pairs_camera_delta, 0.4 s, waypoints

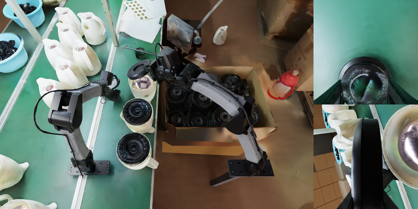R -45 -163 832, -67 -22 71, 40 69 60, 23. L -254 -46 1088, 10 13 99, 98 16 -12, 47. Camera 950, -2 -49 -87

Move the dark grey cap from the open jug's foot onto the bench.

R: position x=+2 y=-4 z=+1 rotation rx=+0.1 ry=+0.1 rz=+0.4 grip=-11 | L: position x=-5 y=+7 z=+8 rotation rx=-1.5 ry=-0.4 rz=-0.1 grip=-10
